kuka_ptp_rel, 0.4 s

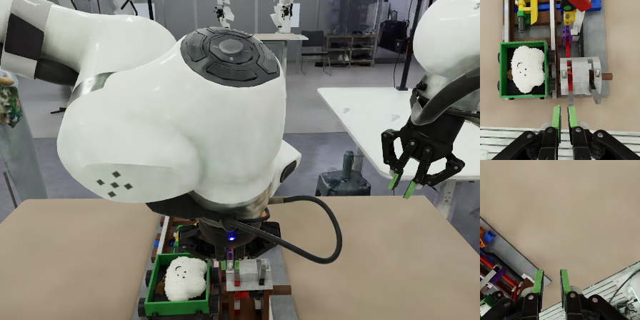R joints 6 -26 1 -133 11 114 46, 443 -316 240, 11 18 -98, -65 -73 -21, 19. L joints -94 -19 26 -130 38 117 -87, 293 -13 206, 44 3 -90, 7 -100 0, 8. Camera -108 -34 557, 90 1 -43, 1 -100 -1

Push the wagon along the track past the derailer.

R: GRIP(18.7)
L: PTP_REL {A1 1.34, A2 -5.73, A3 3.45, A4 -5.93, A5 -3.46, A6 1.10, A7 5.02}
L: GRIP(0.0)
